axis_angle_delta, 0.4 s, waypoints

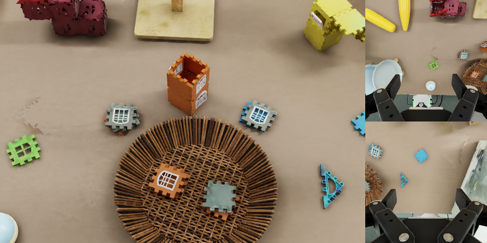R 510 -344 356, -7 0 -100, 5 -100 0, 87. L 574 356 346, -7 0 -100, 1 -100 0, 87. Camera -7 2 867, 50 2 -86, 4 -100 0

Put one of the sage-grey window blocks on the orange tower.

right position: 0.0 1.7 -1.9; rotation: -0.10 -0.12 -0.99 2.0; gripper: 4.6
left position: -1.3 -3.0 -0.8; rotation: -0.02 -0.21 -0.98 12.5; gripper: 4.4
